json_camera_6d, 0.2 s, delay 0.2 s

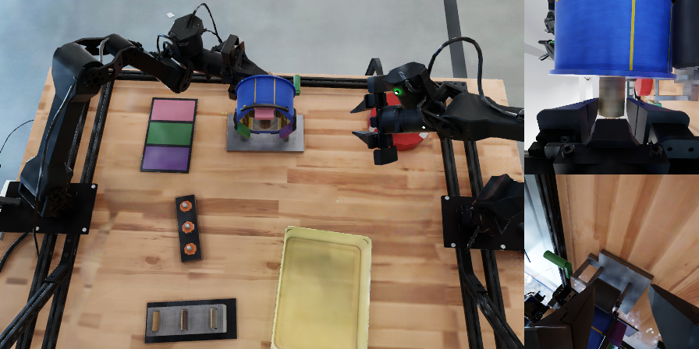R 206 -115 848, -55 -6 84, 13 98 15, 39. L 2 -216 874, 93 32 -14, 2 36 93, 30. Camera 863, -1 -37 -93
{"right": {"position": [0.206, -0.115, 0.848], "rotation": [0.826, -0.196, 0.528, 0.133, 0.979, 0.154], "gripper": 0.039}, "left": {"position": [0.002, -0.216, 0.874], "rotation": [-0.354, 0.876, -0.327, 0.020, 0.357, 0.934], "gripper": 0.030}}

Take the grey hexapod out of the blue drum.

{"right": {"position": [0.161, -0.098, 0.840], "rotation": [0.850, -0.255, 0.460, 0.103, 0.938, 0.330], "gripper": 0.040}, "left": {"position": [0.002, -0.217, 0.874], "rotation": [-0.354, 0.876, -0.328, 0.020, 0.357, 0.934], "gripper": 0.000}}
